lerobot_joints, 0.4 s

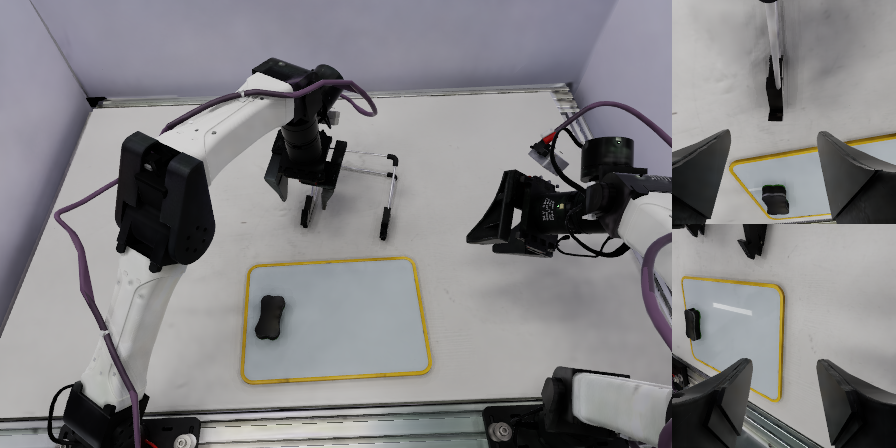R joints -10 68 45 -38 -38 7, 254 -237 127, 47 54 -70, 6 -81 -59, 52. L joints -33 139 129 -72 -4 -17, 398 51 71, 16 -3 -99, -26 -97 -1, 70. Camera -125 -4 719, 58 0 -82, -3 -100 -2
{"right_j1.pos": -9.7, "right_j2.pos": 68.3, "right_j3.pos": 44.6, "right_j4.pos": -37.5, "right_j5.pos": -37.6, "right_j6.pos": 7.1, "right_grip.pos": 63, "left_j1.pos": -33.2, "left_j2.pos": 138.5, "left_j3.pos": 129.0, "left_j4.pos": -72.1, "left_j5.pos": -3.7, "left_j6.pos": -17.5, "left_grip.pos": 85}

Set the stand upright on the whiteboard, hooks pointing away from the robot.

{"right_j1.pos": -9.7, "right_j2.pos": 68.3, "right_j3.pos": 44.6, "right_j4.pos": -37.5, "right_j5.pos": -37.6, "right_j6.pos": 7.1, "right_grip.pos": 63, "left_j1.pos": -33.3, "left_j2.pos": 138.1, "left_j3.pos": 128.9, "left_j4.pos": -71.5, "left_j5.pos": -3.8, "left_j6.pos": -17.6, "left_grip.pos": 86}
